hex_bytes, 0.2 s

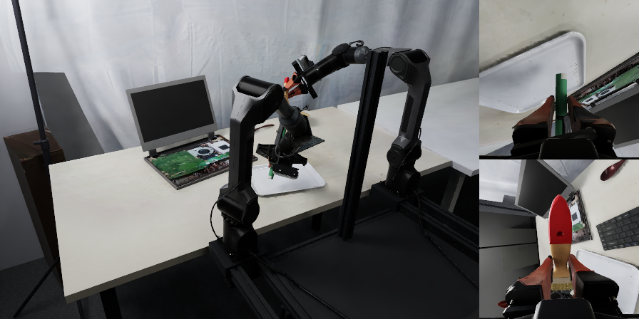R 176 395 1248, -83 56 -3, 55 81 22, 25. L 117 579 1029, -24 81 54, -95 -30 4, 18. Camera 665, 0 48 88, 100 0 0

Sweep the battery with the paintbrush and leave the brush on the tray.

8097EA7F27F780A800FFF800800800800800800FFF
